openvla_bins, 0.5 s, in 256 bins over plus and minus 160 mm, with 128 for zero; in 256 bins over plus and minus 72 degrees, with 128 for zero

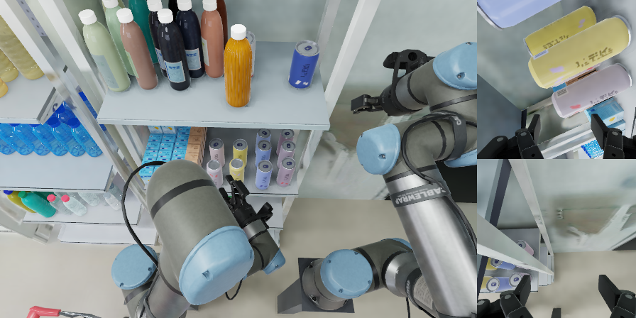R 358 -128 740, 0 5 100, 100 6 0, 88. L -47 85 955, -49 -73 48, -37 67 64, 69. Camera 983, 1 -53 -85

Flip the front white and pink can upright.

128 128 128 128 128 128 255 103 138 158 107 71 199 203
